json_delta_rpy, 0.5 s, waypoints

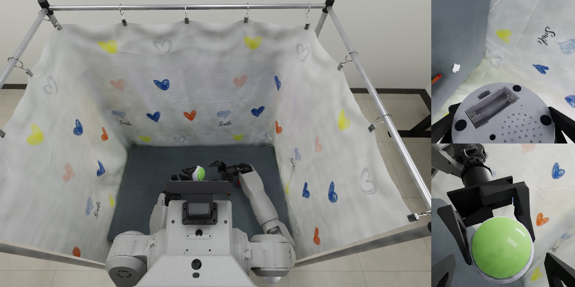R 439 -23 196, -23 95 20, 75 5 66, 81. L 439 40 191, 72 -63 -28, 52 22 83, 85. Camera -87 -35 1385, 52 -2 -86, -1 -100 2

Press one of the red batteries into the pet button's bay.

{"right": {"position": {"x": -12.4, "y": -37.0, "z": -31.7}, "rotation": {"roll": -17.4, "pitch": 16.1, "yaw": -24.9}, "grip": 0.42}, "left": {"position": {"x": 28.5, "y": 17.3, "z": -35.8}, "rotation": {"roll": 27.3, "pitch": -18.2, "yaw": -13.4}, "grip": 0.50}}
